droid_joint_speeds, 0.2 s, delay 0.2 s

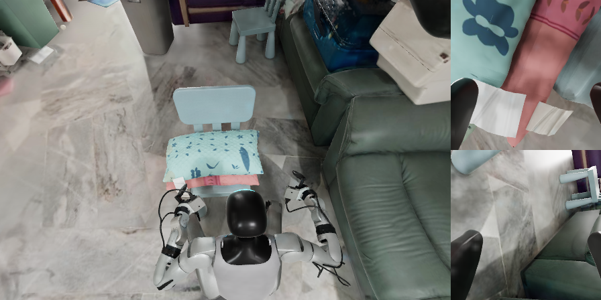R joints -3 -57 -14 -10 -12 -8 28, 312 -246 393, 85 33 -42, 50 -24 83, 78. L joints 10 47 13 -46 11 28 -23, 269 207 406, 89 -19 -42, -46 -47 -76, 77. Camera -152 49 1418, 53 0 -85, -4 -100 -3

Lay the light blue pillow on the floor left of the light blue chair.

[-0.07, -0.03, 0.05, 0.13, -0.10, -0.22, -0.10, 0.00, -0.18, 0.00, -0.38, -0.15, 0.27, 0.23, 0.11, 0.01]
